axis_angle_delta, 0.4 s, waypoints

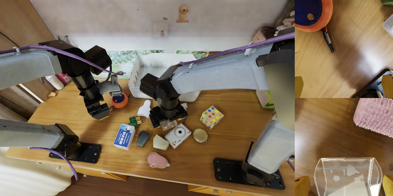R 155 -43 26, 0 -1 -100, 44 -90 0, 81. L 158 221 106, 1 0 -100, -82 -57 -1, 87. Camera -103 -35 543, 57 14 -81, 13 -99 -8

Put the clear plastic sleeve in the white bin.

right position: -0.1 -0.4 -1.0; rotation: -0.96 -0.27 -0.11 0.2; gripper: 8.0
left position: -0.1 0.0 0.0; rotation: 0.39 0.72 -0.57 0.3; gripper: 8.6
